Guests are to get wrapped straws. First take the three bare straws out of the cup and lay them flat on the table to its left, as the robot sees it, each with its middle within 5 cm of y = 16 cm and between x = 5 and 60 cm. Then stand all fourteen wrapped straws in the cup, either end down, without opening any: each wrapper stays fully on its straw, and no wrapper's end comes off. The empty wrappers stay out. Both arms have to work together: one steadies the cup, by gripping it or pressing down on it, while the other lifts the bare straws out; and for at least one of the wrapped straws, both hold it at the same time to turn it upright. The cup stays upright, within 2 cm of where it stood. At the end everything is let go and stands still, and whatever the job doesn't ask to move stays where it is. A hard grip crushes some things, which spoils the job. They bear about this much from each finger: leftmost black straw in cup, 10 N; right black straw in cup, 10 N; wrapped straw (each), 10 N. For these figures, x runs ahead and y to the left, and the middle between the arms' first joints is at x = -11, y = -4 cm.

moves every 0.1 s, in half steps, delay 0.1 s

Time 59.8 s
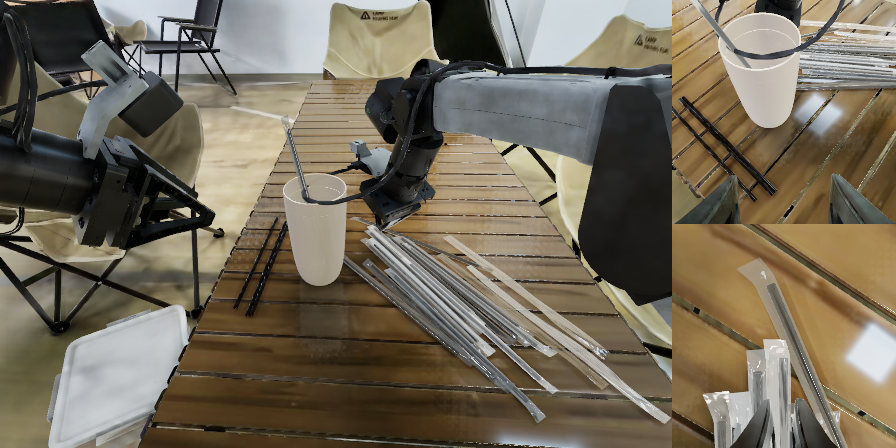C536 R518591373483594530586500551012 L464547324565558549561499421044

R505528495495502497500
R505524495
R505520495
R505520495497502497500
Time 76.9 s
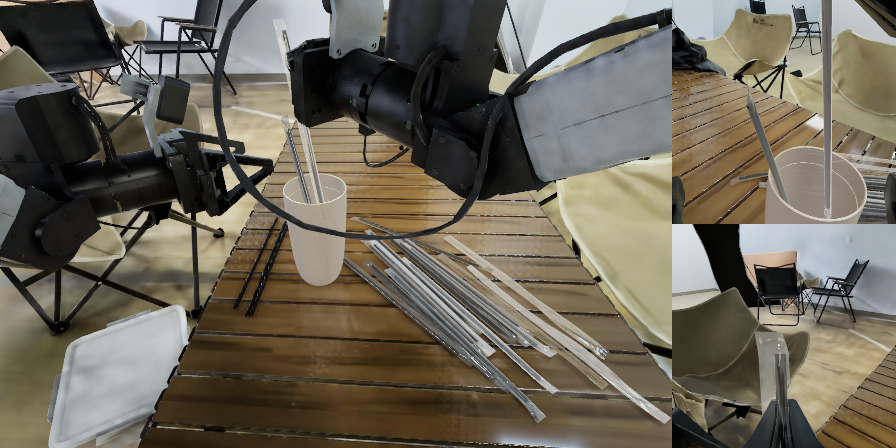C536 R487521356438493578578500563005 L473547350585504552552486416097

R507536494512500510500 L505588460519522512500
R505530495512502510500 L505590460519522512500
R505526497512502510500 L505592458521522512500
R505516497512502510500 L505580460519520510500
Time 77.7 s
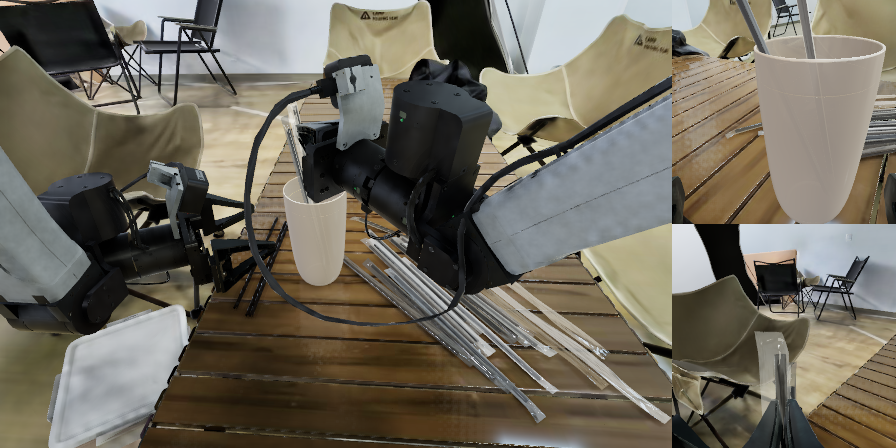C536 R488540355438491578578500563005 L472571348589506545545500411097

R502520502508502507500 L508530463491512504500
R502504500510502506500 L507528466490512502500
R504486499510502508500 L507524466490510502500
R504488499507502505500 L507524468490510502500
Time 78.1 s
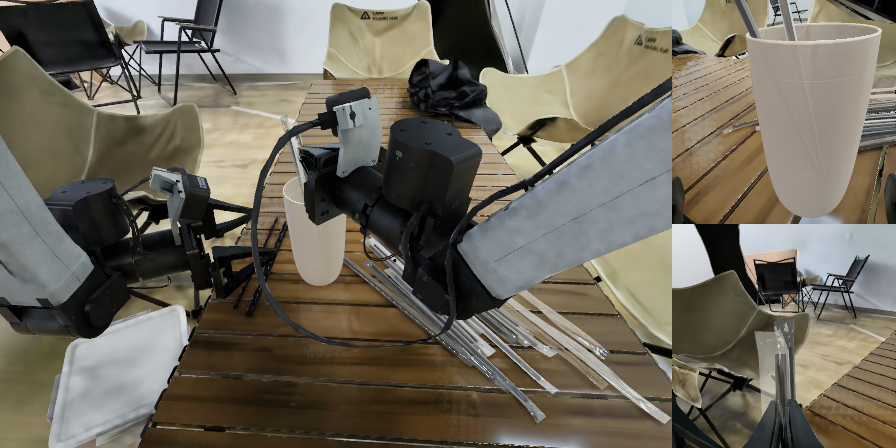C536 R488546355438490578578500563005 L472572347590507544544501410097

R502488500507500505511 L507524468490510502500
R502488500505500503511 L507524468490510502500
R502488500505502503507 L507524468490510502500
R502490502 L507524468490510502500
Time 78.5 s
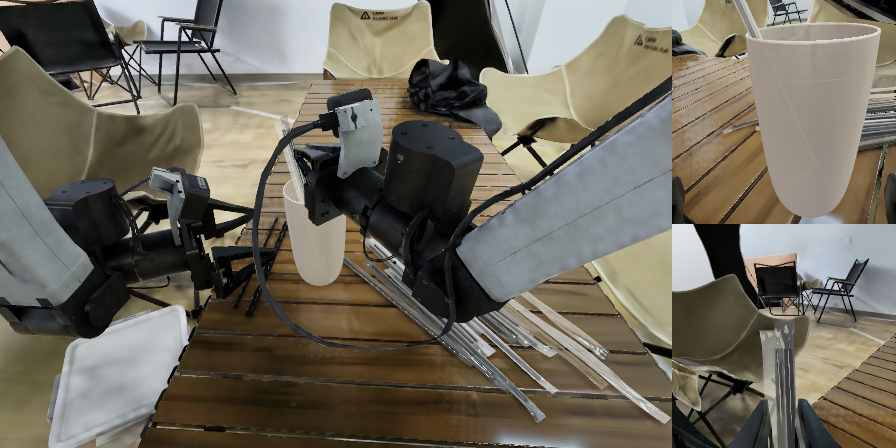C536 R488546355438489577578500563015 L472572347590507544544502410097

R502488502 L507524468490510502500
R502490500 L506520472490508502500
R502490500 L506514480494506499500
R502488500 L504506489
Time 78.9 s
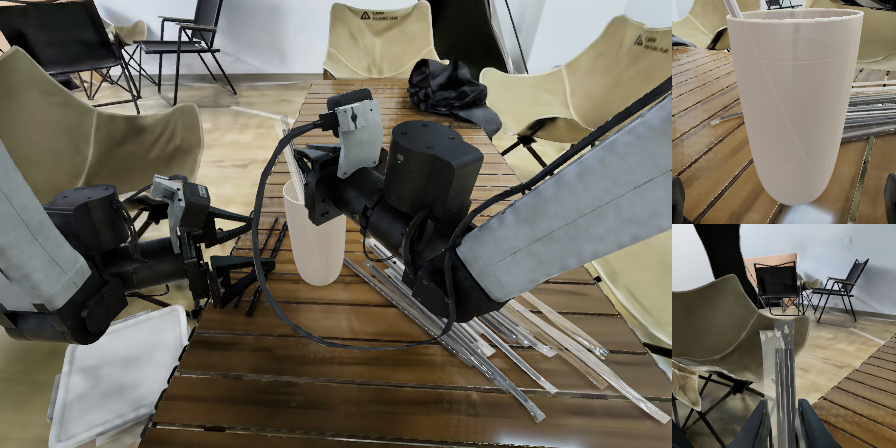C536 R488546355438489577578500563015 L472575344591509541541499409097

R510482490 L505502493
R518476480 L503502493
R534458460505500503500 L503500495
R545434445507500505500 L503500495
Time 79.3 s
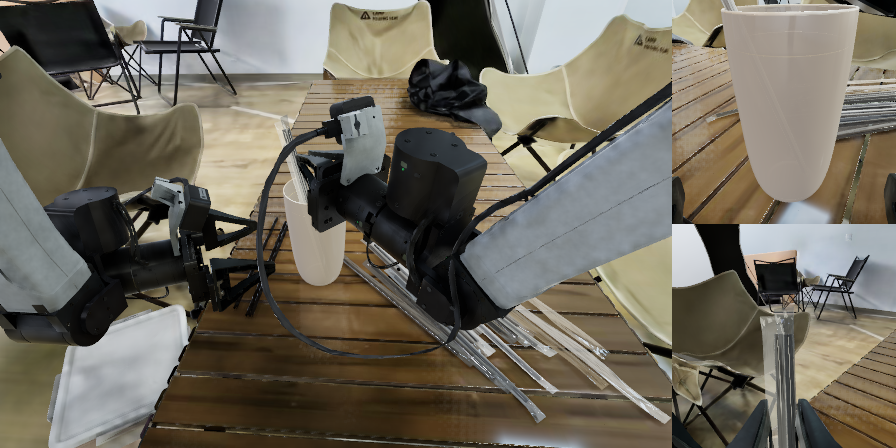C536 R489548353438491578578500563015 L473575344591509540541498409097

R547416443510500506500 L503500495
R552400449509500504513 L503500495
R556404455504500501513 L503500495
R555422463499500496507 L503500495
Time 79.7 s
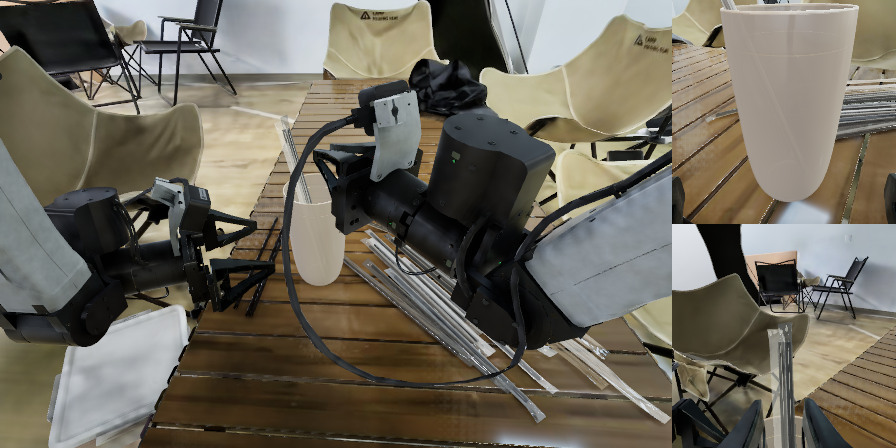C536 R496541344437490577578500563024 L473575344591509540541498409097

R550438503488498484500 L503500495
R546456541478496474500 L503500495
R539468567467494464500
R534464572467490460500
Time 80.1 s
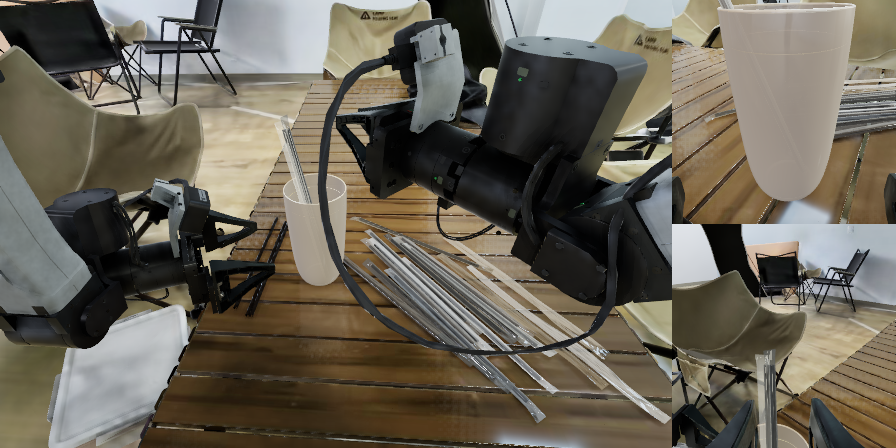C536 R503531345436498577577499564027 L473575343591509540540498409097

R531476565464488459500
R531490559462486457500
R532526561459486454500
R531562565457486452500
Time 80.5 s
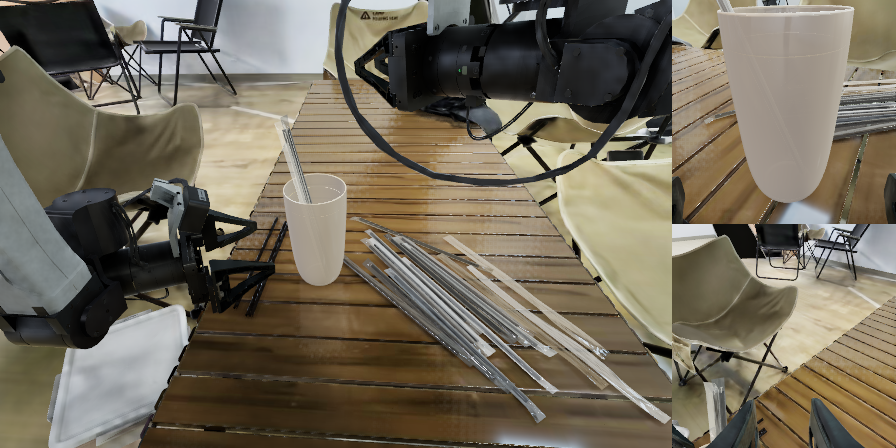C536 R509520360435520574574495567027 L473575343591509540540498408097

R525572539463490461500
R523578532467490464500
R523570532474490467500
R522552544481490469500
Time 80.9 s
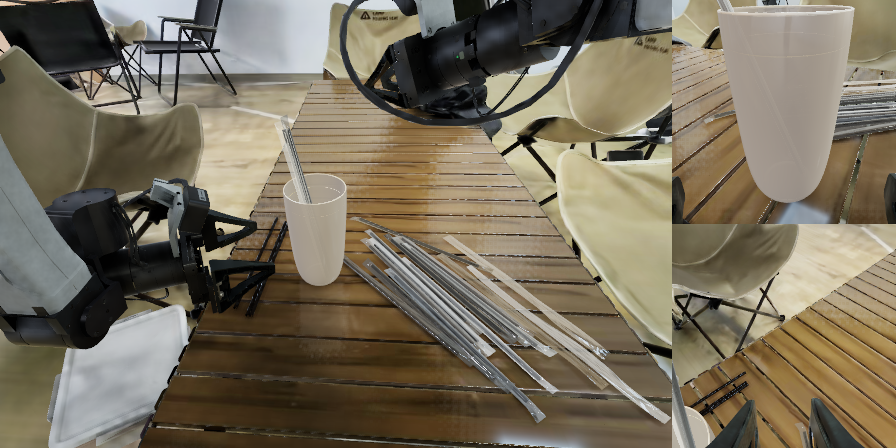C536 R511531368438542566571495570027 L473575343591509540540498409097

R530556551483494471500
R529562549485494470500
R527568547486494472500
R524572544486494472500
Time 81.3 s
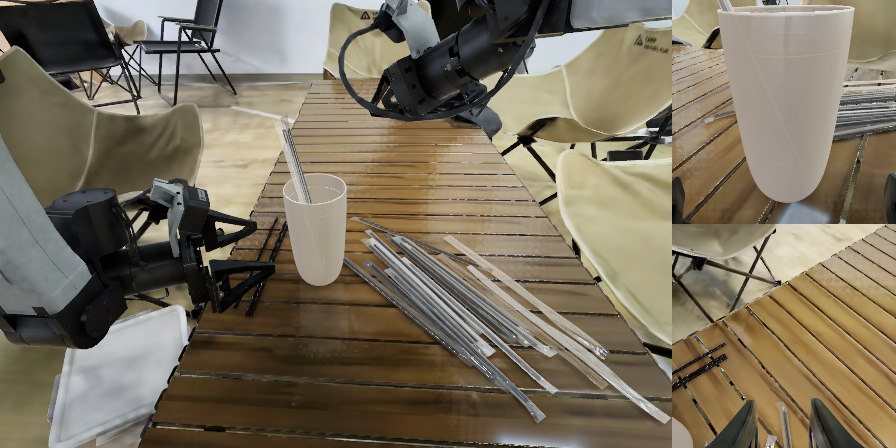C536 R514541377443556560569492572027 L473575343591509540540498409097

R526574541486496472500
R528572541486496474500
R523576530487496476500
R520582518485496479500
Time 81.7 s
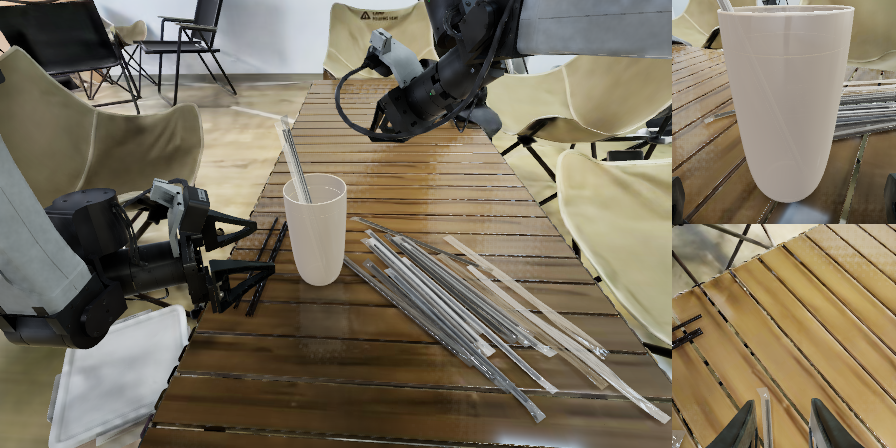C536 R514554384448566554566491575027 L473575343591509540540498409097

R516588509484496481500
R511586504484496485500
R506580501485498487500
R503568497488498490500
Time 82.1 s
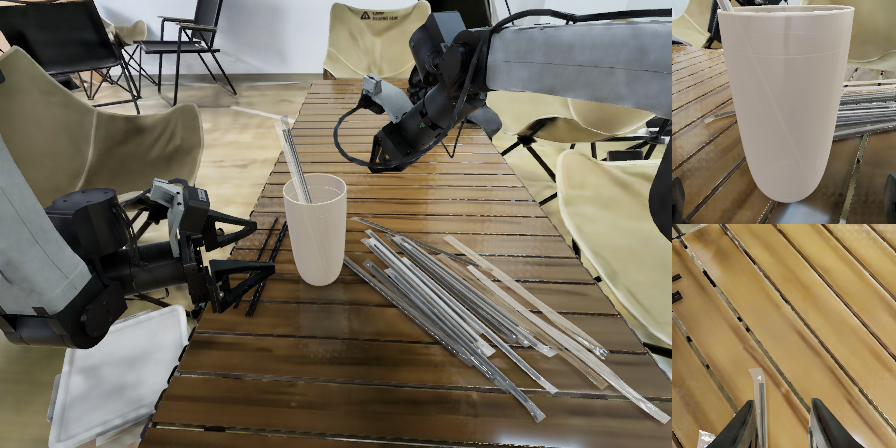C536 R515570386452575545564494577027 L473575343591509540540498409097

R502546500492498492500
R500532498496498493500
R496522499499496494500
R494520499499496496500
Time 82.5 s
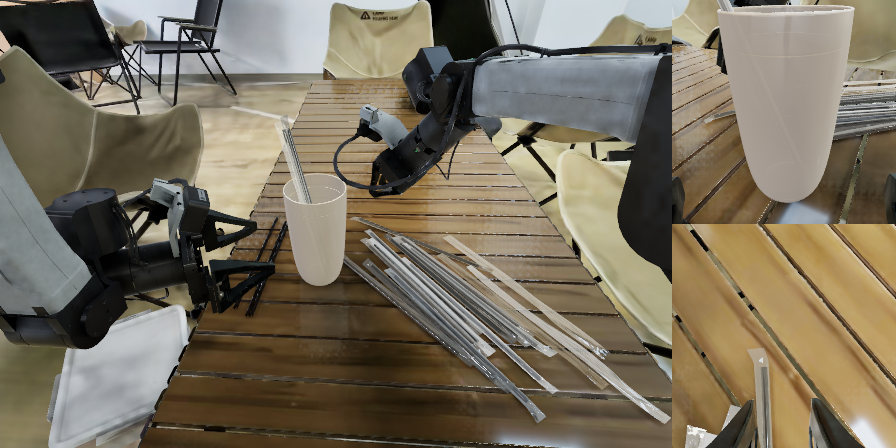C536 R516579385455579540564497577027 L473575343591509540540498409097

R493524497499496496500
R493524497499496496500
R493518497499496496500
R494514499
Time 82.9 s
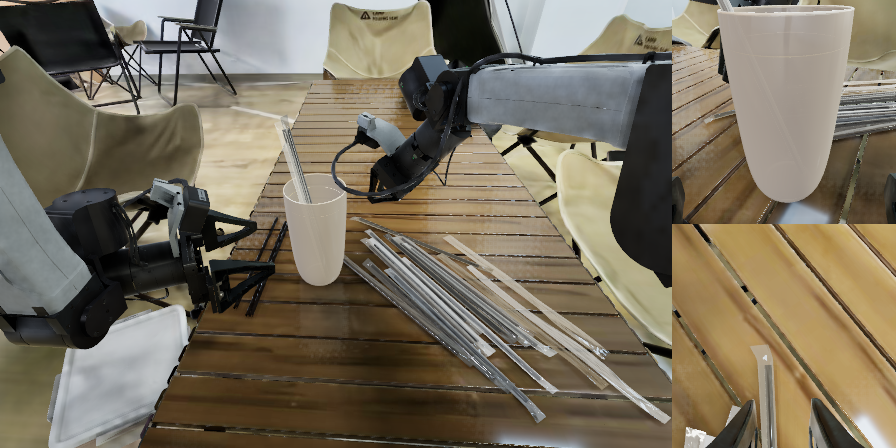C536 R515582384455580539563498578027 L473575343591509540540498409097

R494520499499496496500
R494518499
R494512499499496496500
R494504501
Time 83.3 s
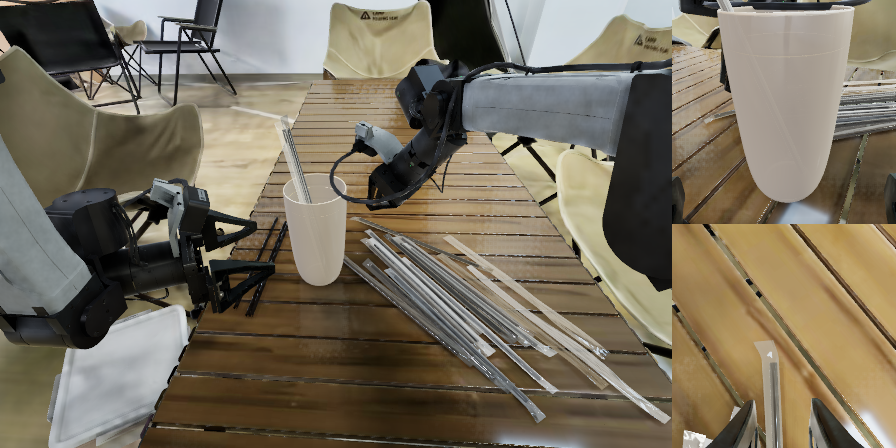C536 R514585384455581537563499578027 L473575343591509540540498409097

R496502501
hold
hold
hold
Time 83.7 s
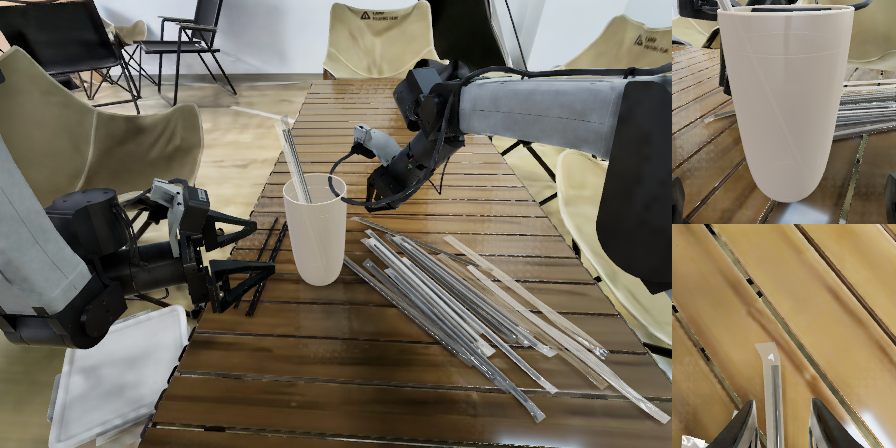C536 R514586384455582537563499578027 L473575343591509540540498409097

hold
hold
R498496500
hold
hold
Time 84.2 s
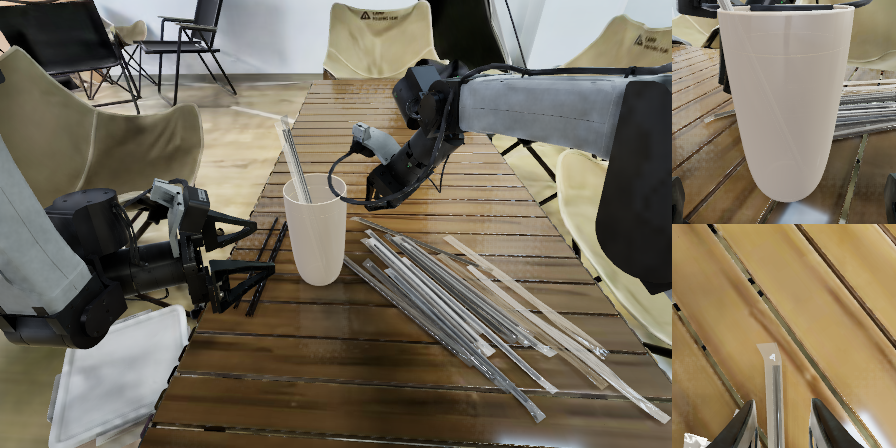C536 R514585384456582537562498579027 L473575343591509540540498409097

R502504502
hold
hold
hold
